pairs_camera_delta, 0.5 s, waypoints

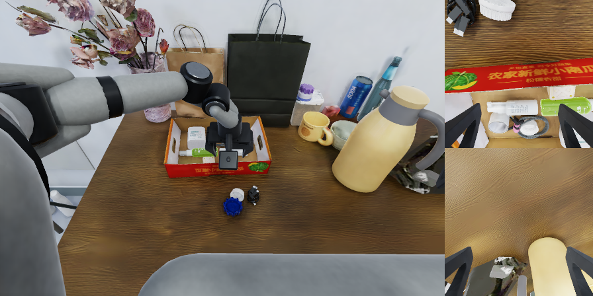R 397 72 340, -1 70 71, -86 -36 35, 89. L 19 15 614, 2 62 79, -100 -3 4, 74. Base. Camera 554, 1 -70 -71

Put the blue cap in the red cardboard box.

R: position x=+0 y=+0 z=+0 | L: position x=+10 y=+84 z=-73 rotation rx=-5.8 ry=+12.5 rz=+16.4 grip=+1 | base forward=+0 left=+0 turn_left=+0.0
